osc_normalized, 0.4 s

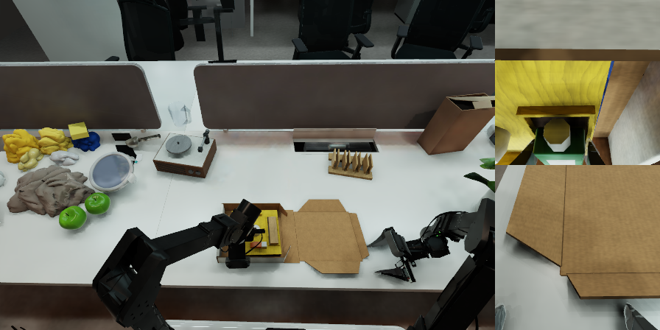R 253 -306 10, -2 84 -54, 100 1 -1, 79. L 323 129 49, 48 2 -88, -3 100 1, 30. Camera -66 76 819, 66 3 -75, 2 -100 -2

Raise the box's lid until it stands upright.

[-0.001, 0.163, 0.048, 0.000, 0.000, 0.000, -0.87, -0.004, 0.002, 0.092, 0.000, -0.001, -0.001, -0.06]
